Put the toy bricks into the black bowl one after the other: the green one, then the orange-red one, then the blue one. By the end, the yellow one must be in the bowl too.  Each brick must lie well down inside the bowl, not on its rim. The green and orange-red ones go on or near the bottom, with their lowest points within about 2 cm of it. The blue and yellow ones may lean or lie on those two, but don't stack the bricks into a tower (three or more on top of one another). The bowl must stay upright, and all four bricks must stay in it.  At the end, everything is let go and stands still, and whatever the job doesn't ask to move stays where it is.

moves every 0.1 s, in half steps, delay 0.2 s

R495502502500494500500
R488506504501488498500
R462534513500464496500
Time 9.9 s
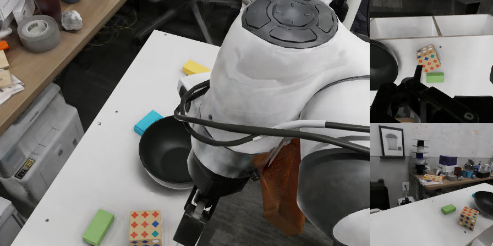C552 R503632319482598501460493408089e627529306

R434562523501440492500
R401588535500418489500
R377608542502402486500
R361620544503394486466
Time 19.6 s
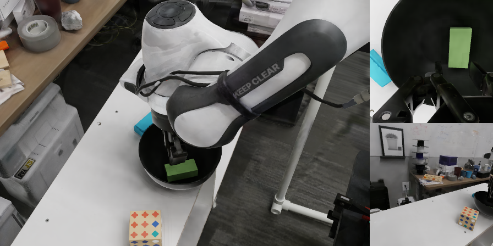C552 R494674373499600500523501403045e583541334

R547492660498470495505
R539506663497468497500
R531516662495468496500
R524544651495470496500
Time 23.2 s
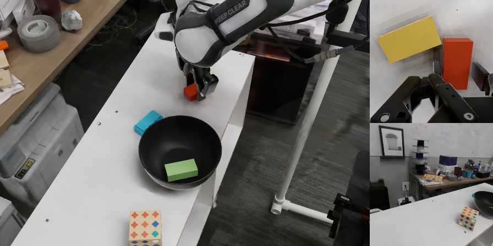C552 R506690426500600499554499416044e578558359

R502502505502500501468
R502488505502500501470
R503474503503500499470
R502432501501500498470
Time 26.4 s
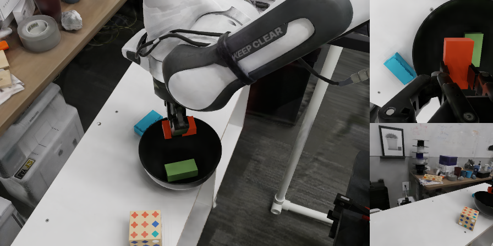C552 R495667381500600499521499402029e586540335

R497502501
R497502503
R495514502
R492528503501498498490
R488556504501494498490
R483582504500492500490
R483592504498494499490
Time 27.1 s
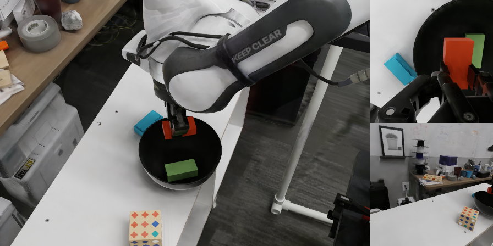C552 R495668382500600500522500402029e585541335

R485594505
R489574506
R491556507
R491532507
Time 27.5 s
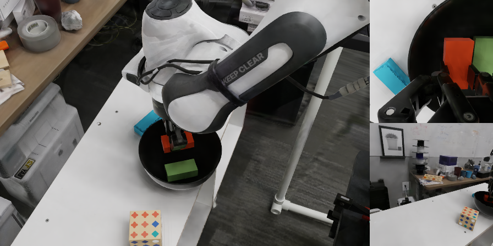C552 R494681381500600500523500403029e580545339

R492518508
R494506508502498501514
R495502507502498501514
R497502507500498500514
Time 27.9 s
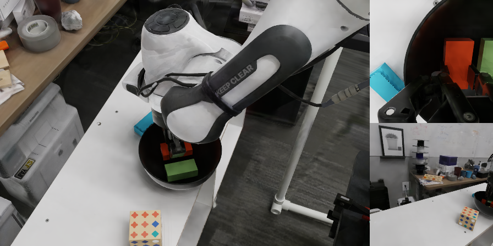C552 R493686381500600499524499403029e576548341

R498502506500498500508
R498488506
R500476504
R500442504
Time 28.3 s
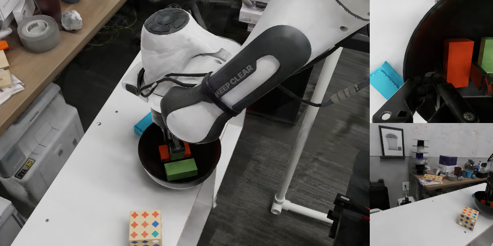C552 R492686381500600500524500403044e576548341

R506410502
R505398509499512497500
R501400513497526497500
R490430528497554497540
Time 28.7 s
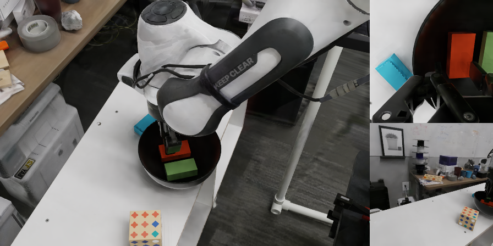C552 R490680383499600501524501403044e578547340

R479460541495576496540
R469486554494594498540
R456500560493602497534
R450516557493600497526
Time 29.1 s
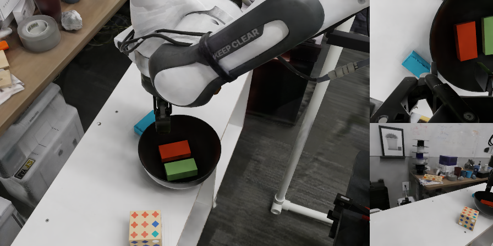C552 R488669390499600502498502400059e580545339

R446526553493596497517
R452554537494576498509
R462578523494556498500
R475586507494534498500
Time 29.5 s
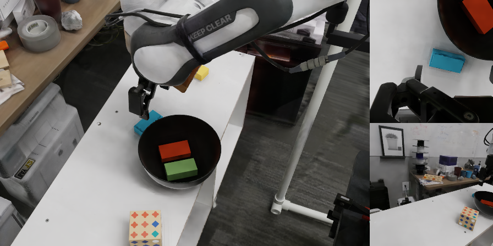C552 R483670400499600502451501413089e574550342

R481582499496520498500
R484558496497510501500
R485532494497506501500
R488510493497506501500
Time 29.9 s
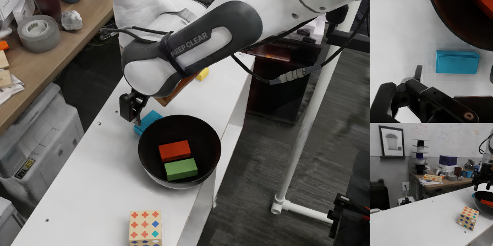C552 R481683403501600501437501422089e568558346

R488498493497506501500
R490496492
R493498491
R494498489
